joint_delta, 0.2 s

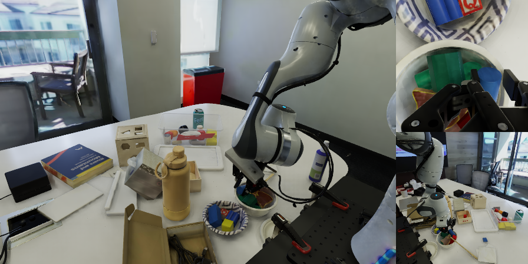R joints -35 45 28 -149 26 205 50, 422 -38 71, 24 9 -97, 97 -3 23, 36. Camera 31 519 634, 67 -59 -46, -65 -76 3

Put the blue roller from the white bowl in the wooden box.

R495500502499498496497499
